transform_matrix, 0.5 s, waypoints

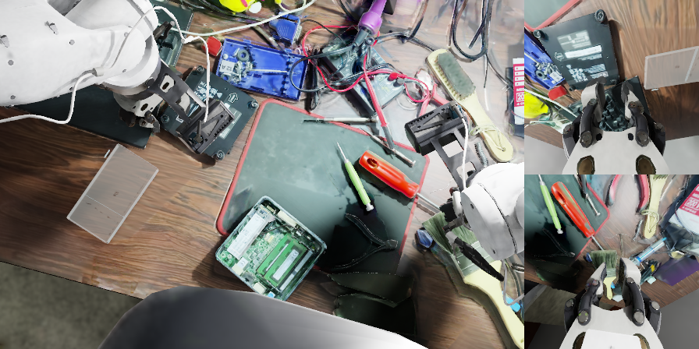R 398 -216 97, 22 0 -98, 65 -75 15, 21. L 412 212 47, -7 -15 -99, -89 46 0, 25. Camera 184 5 1008, 18 5 -98, 26 -97 0
right matrix: 0.731 0.645 0.221 0.398 0.662 -0.750 -0.003 -0.216 0.164 0.149 -0.975 0.097; gripper: 0.021
left matrix: -0.455 -0.887 -0.074 0.412 -0.875 0.461 -0.150 0.212 0.167 -0.004 -0.986 0.047; gripper: 0.025

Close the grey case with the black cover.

right matrix: 0.731 0.645 0.221 0.398 0.662 -0.749 -0.004 -0.217 0.163 0.149 -0.975 0.097; gripper: 0.022
left matrix: -0.456 -0.887 -0.074 0.412 -0.874 0.462 -0.147 0.213 0.165 -0.002 -0.986 0.032; gripper: 0.024
